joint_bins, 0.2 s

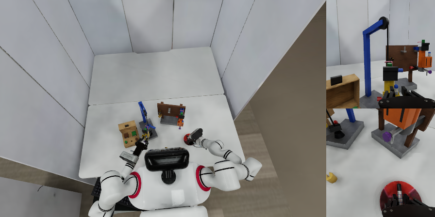R joints 5 90 -128 -92 -139 -34 178, 342 -200 23, 47 33 -82, 57 -82 0, 19. L joints 22 -111 127 73 6 40 -16, 333 127 147, 87 -48 -12, -49 -87 -1, 21. Camera -112 20 1326, 49 -3 -87, -10 -100 -2

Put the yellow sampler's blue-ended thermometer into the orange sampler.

125 123 130 118 129 124 131 97 124 125 127 126 128 125 128 88
